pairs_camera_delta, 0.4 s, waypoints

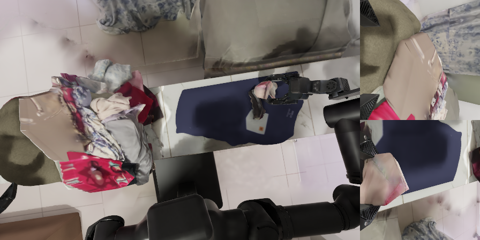R 350 -123 864, -59 -7 81, 2 -100 -8, 67. L -574 174 682, 30 -74 60, 94 35 -3, 103. Camera 990, -2 -5 -100

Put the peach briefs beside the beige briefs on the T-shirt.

R: position x=+110 y=+73 z=+25 rotation rx=-7.4 ry=+8.7 rz=-1.7 grip=-40
